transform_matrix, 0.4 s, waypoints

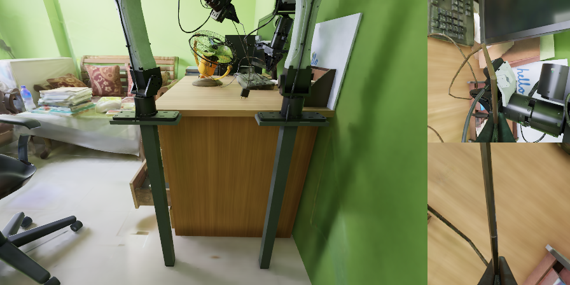R 321 -221 125, 23 19 -96, 62 -78 -1, 2. L 319 -68 306, 49 -71 -51, 0 -59 81, 2. Camera -596 -1 206, 90 2 -44, 3 -100 0
right matrix: 0.751 0.620 0.225 0.321 0.592 -0.784 0.185 -0.221 0.292 -0.006 -0.956 0.125; gripper: 0.002
left matrix: 0.874 0.002 0.486 0.319 0.395 -0.586 -0.708 -0.068 0.283 0.810 -0.513 0.306; gripper: 0.002

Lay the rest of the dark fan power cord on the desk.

right matrix: 0.705 0.692 0.154 0.317 0.677 -0.722 0.146 -0.220 0.212 0.001 -0.977 0.064; gripper: 0.000
left matrix: 0.877 -0.110 0.468 0.334 0.299 -0.636 -0.712 -0.042 0.376 0.764 -0.524 0.238; gripper: 0.000
